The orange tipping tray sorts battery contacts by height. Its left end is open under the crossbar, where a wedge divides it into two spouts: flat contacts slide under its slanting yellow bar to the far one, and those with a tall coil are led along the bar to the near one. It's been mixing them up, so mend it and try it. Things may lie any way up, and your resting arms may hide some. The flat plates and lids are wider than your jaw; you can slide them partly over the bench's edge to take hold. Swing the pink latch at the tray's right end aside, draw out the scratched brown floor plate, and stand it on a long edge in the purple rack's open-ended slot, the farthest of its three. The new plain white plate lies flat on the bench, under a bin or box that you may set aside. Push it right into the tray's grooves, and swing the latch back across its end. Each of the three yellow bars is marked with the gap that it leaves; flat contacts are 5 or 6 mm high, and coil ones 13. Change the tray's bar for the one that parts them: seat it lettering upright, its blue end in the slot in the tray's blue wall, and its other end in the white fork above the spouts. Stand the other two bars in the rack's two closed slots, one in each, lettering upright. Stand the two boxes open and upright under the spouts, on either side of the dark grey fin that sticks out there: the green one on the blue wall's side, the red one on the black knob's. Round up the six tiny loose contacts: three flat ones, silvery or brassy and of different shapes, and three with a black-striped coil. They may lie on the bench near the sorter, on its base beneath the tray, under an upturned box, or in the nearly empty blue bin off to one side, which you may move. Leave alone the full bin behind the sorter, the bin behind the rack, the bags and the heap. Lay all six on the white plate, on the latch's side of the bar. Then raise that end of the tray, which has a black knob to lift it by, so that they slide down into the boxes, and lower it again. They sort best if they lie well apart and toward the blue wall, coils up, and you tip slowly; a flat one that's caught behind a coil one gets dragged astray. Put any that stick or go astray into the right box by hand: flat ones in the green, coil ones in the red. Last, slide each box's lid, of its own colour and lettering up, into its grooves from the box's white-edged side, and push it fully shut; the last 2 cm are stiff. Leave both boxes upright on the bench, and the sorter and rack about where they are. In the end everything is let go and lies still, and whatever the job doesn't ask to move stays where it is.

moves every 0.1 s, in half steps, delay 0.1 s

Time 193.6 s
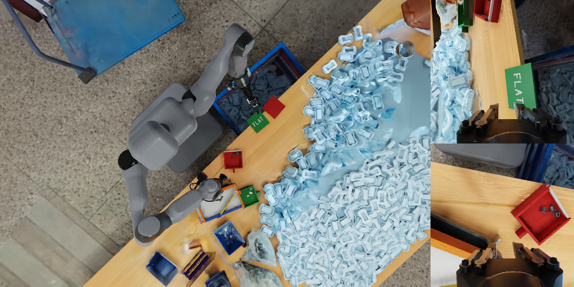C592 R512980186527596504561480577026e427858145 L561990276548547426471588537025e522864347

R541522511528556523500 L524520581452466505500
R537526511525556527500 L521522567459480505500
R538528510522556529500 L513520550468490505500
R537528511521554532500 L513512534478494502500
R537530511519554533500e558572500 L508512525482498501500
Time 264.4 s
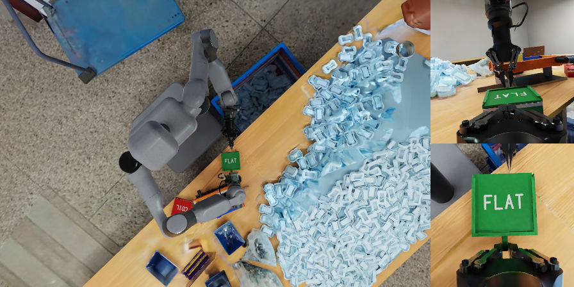C592 R522999193498597526600500507009e449886143 L522995219507511401400506494000e483940365

R501500495 L521502497
R501500495 L511504491
R502500496 L503502489
L501502490
L500502493e492512495
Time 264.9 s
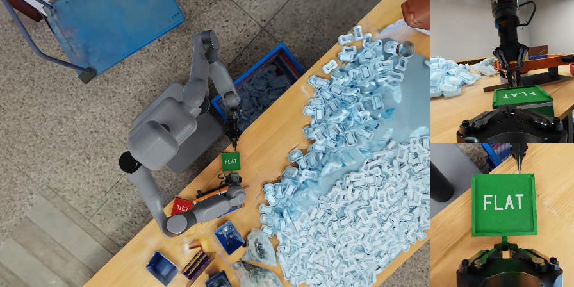C592 R522999191498597525600500507009e449886143 L526995217508512401400507493000e484942364

L500500496e490512494
R499500505
R499500505
R499500505
R499500505
R499500505
R499500505
R499500505
R499500505
R499500505
R499500505
R499500505
R499500505
R499500505
R499500505 L497498518500500500514
R499500505 L496496537500500500508
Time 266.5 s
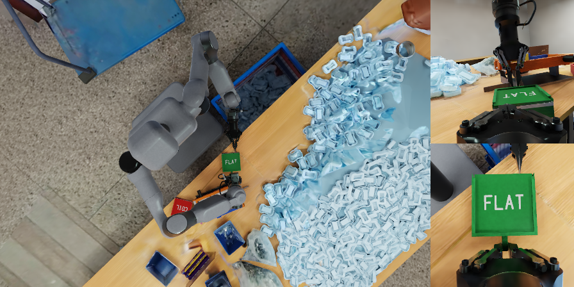C592 R522999192498597525600500506009e449887143 L527995217508512401400507493001e482942364

L493476555500500500517
R500500493e492518491 L494454564500500500511
R500500493498502501518e491522489 L494450552503502501515e460438523
R501500497501502502518 L495458538503502501509e457456514
R502500496500502500515 L501474521500498500506
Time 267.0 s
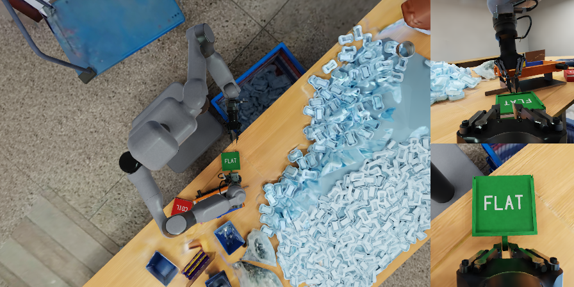C592 R522999193498597526600501507016e448889142 L525987230507512401400506494022e477931369

R501502495 L500492507
R501484490
R500464484
R502426480
R502400483e473460493
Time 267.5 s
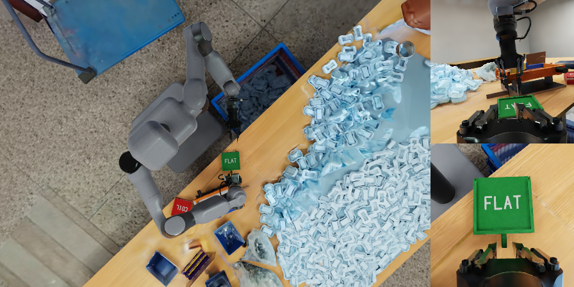C592 R522995191497597526600501506025e447887142 L525984231507512401400506493025e474929369

R505412488e477466497 Le479514496
R503440494 Le475516494
R498474497
R501492495
R498502497
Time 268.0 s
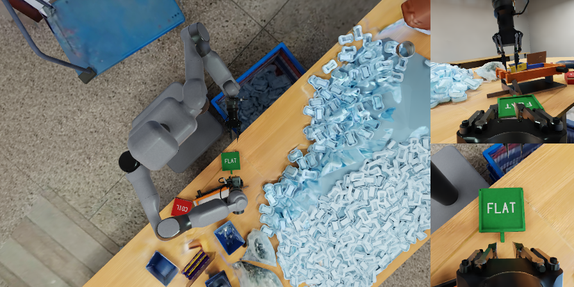C592 R523980190498597526600500506025e443880141 L525984231508512401400506493025e471930369

R498502497
R498502497
R498502497
R498502497
R498502497
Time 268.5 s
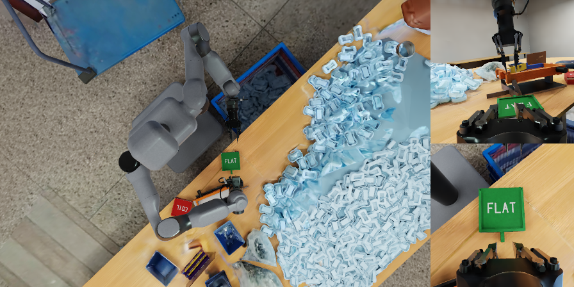C592 R523980190498597526600500506025e443880141 L525984231508512401400506493025e471930369

R498502497
hold
hold
hold
hold
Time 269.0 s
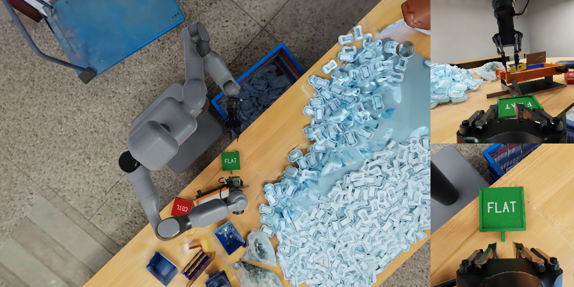C592 R523980190498597526600501506025e443880141 L525984231507512401400506493025e471930369

hold
hold
hold
hold
hold
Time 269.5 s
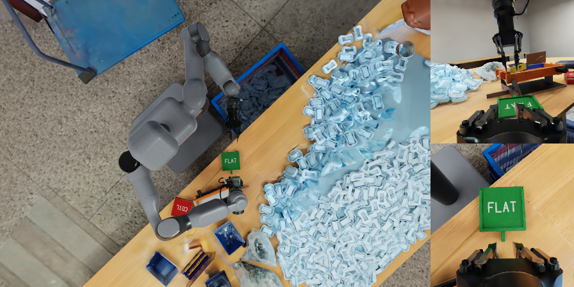C592 R523980190498597526600501506025e443880141 L525984231507512401400506493025e471930369

done
